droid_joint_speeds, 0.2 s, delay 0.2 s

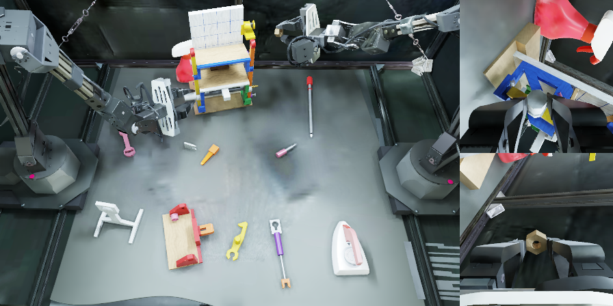R joints -59 10 33 -50 -32 -49, 396 -122 165, 51 79 -34, 26 24 94, 24. L joints 15 13 58 133 54 83, 220 128 84, 76 -54 -35, 49 12 87, 19. Camera -428 0 810, 54 2 -84, 2 -100 -1

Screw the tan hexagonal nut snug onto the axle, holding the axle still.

[-0.12, 0.62, -0.07, -0.55, -1.14, -0.46, 1.00, 0.00, 0.00, 0.00, 0.00, 0.00, 0.00, 1.00]
